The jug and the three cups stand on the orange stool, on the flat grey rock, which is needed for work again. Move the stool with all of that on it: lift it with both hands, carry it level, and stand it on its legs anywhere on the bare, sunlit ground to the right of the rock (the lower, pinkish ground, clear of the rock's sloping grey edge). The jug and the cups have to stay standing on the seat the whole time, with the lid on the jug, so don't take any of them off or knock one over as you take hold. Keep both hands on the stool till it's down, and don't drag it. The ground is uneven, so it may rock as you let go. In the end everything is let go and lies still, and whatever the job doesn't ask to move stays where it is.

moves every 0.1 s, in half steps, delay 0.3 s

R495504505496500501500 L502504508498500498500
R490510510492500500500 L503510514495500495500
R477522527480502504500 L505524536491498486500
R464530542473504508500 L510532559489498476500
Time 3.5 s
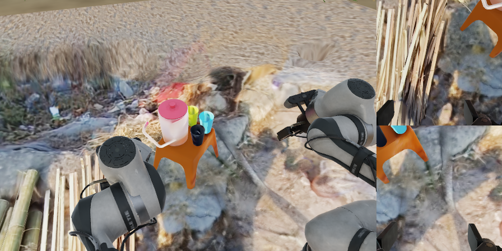C541 R595666422485588545593498536089e635619277 L452670368485590541595501533089e523616238

R442548565460508515500 L517548592486494462500
R430564584452512522500 L521562620485492450500
R415582602447520531500 L522582645489486439500
R408594617446526536500 L521596659492482432500
R405606622453532540500 L522606665498476431500
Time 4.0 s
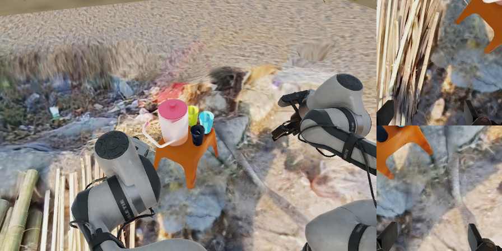C541 R590672425482592534594506534089e634610287 L454676373494593536594493534089e517608246

R405610624460534545500 L520610665502474432500
R408614617471538549500 L522612661513474434500
R411614613482538553500 L521614657521472436500
R421606602493536553500 L519612649529472443500
R445580579500528539500 L505582613523478463500
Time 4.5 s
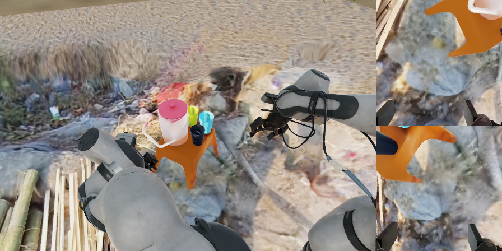C541 R575687440462592512592536515089e628593320 L460692395527589536580458544089e496592272

R452572573505526536500 L507584613527478464500
R464550561508522529500 L506546585523486475500
R455556560512522536500 L514556597536484466500
R464550553513518532500 L509538574528488476500
R451564557515520544500 L515560591540484467500
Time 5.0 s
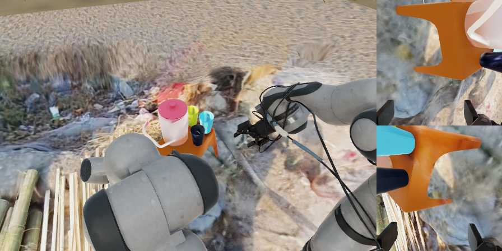C541 R560707455437576515576565492089e615591347 L466712417548569554550428547089e486592306

R462552551516516536500 L509542570530488477500
R454566561522520546500 L513556583541486471500
R445576569528522557500 L520568594550484465500
R443578569534522562500 L525570601557486461500
R447586566535520560500 L524582597558486463500
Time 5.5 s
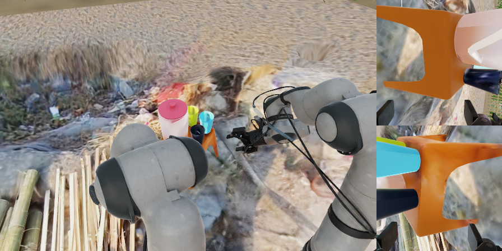C541 R550718463422554531553584487089e602596363 L471723431554544572528410535089e482601328

R453578559531514551500 L518572588551490471500
R456562552528512545500 L514556579546492476500
R464540544522508534500 L507532564535494482500
R473520536517506525500 L502512551528496488500
R485502528511504514500 L497498535519496494500
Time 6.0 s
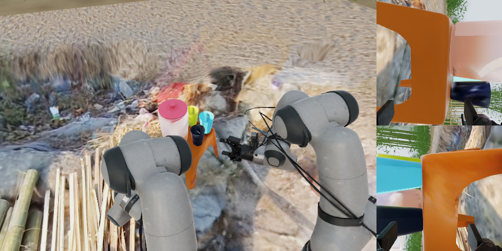C541 R539730471413514548516599500089e588612384 L478735445553507584504400506089e475620351

R494490522508502509500 L495490526512498498500
R501484514507502505500 L494486518508498498500
R502484510505502505500 L495484513508498498500
R503488505505502505500 L496486509506498499500
R503490504503502504500 L497488507505498497500
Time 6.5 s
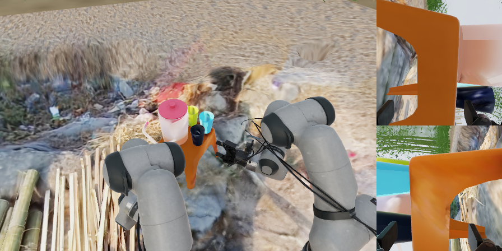C541 R534736475413501550505600506089e583625395 L479740451552494585497400494089e471632359

R503494504 L497492507
R502496502 L497494505
hold
hold
hold
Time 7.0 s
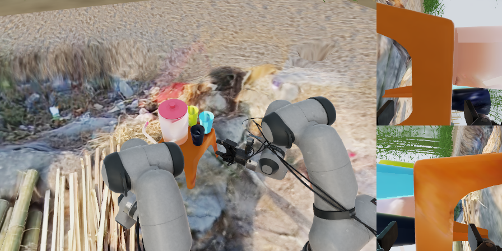C541 R535735476414499550504600508089e584625395 L479739452552492585496400492089e470633358

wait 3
R487498507 L509498512
R474498514 L517496525
R449496529 L530494547
R429500541500500500500 L543494567498500502500
R424506547 L546500572
R424512545 L545502570495500505500
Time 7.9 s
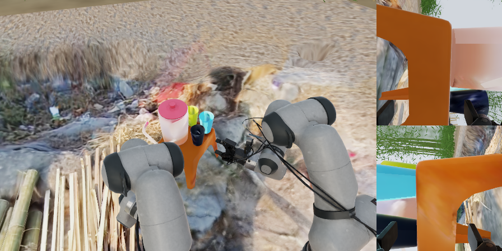C541 R533733477414497551502600509089e584625395 L479737454551489585495401490089e471633359

R442518535495498495500 L536508554495500503500
R459518529495498495500 L524510538493500504500
R477518519495500497487 L511512522492500502487
R491516514493500497487 L502512512492500502487
R497514507493500497460 L499508504492502502460
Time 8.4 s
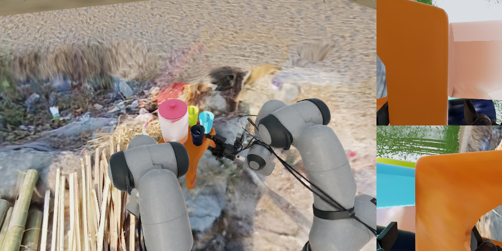C541 R521731483414495551501599512089e581627395 L487734465551487585496401488089e474634360

R499508504493500495460 L498504502492502502460
R499508504493500495460 L498504502492502502460
R499506504493500495460 L498502500492502502460
R497502505493500497460 L498500500492502502460
R497496505493500497460 L498496500492502502460
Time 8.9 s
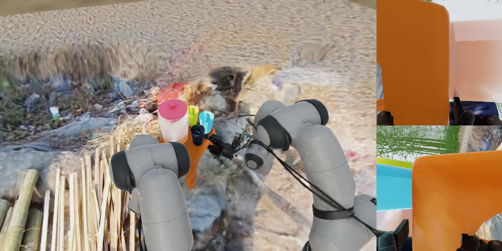C541 R520731485414495551501599512060e581628395 L488734467551487585497401487060e474634361

R497482505493500497460 L498482500492502502460
R497468505493500497460 L498468500492502502460
R497448505493500497490 L498448500490502502490
R498426502493500497490 L500426500492502502490
R500420500 L502420498493502504490
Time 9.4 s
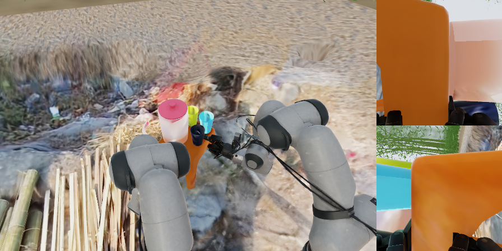C541 R520731485414495551501599512048e581628395 L488734467551487585497401487048e474634361

R503418495 L505418493495502503490
R505436493 L508436488495502503490
R506452491 L507452486495502503490
R504464491 L507466486495502503490
R504470491 L508472488
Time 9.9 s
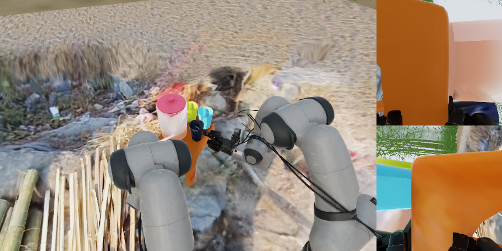C541 R519725486415497552502599510048e582623392 L486727468550488586496401489048e475629358

R503472493 L506472491
R503470495 L506470491
R503470495 L505470493
R502474498 L505476493
R502484498 L503486495
